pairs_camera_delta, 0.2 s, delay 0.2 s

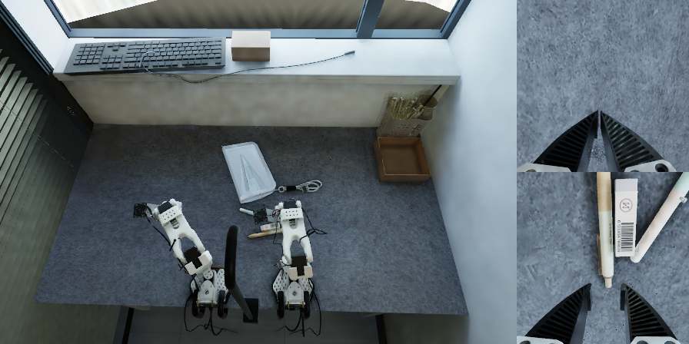R 82 148 912, 3 45 89, -19 -87 45, 18. L -240 123 904, -10 28 96, 0 -96 28, 0. Camera 927, -2 -48 -88

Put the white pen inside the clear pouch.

R: position x=+2 y=+9 z=+15 rotation rx=+0.4 ry=-0.1 rz=+0.0 grip=-1 | L: position x=-3 y=-6 z=-5 rotation rx=-0.1 ry=+0.1 rz=+0.0
